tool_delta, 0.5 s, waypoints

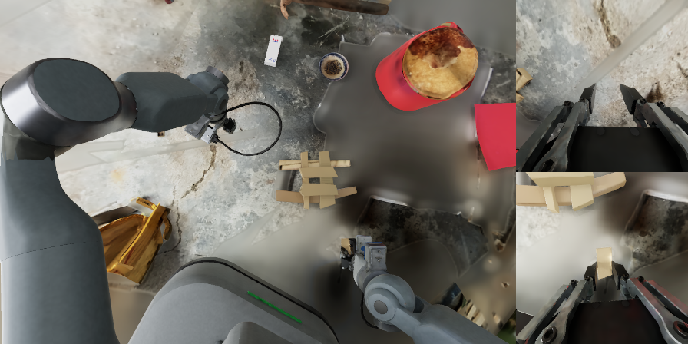R 273 920 -189, 0 99 14, 100 0 -1, 27. L -107 947 191, 5 100 -5, -85 7 53, 43. Camera 1011, 0 100 5, 100 0 0

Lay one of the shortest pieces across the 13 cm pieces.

R500500500500500500473 L602703478493496434499
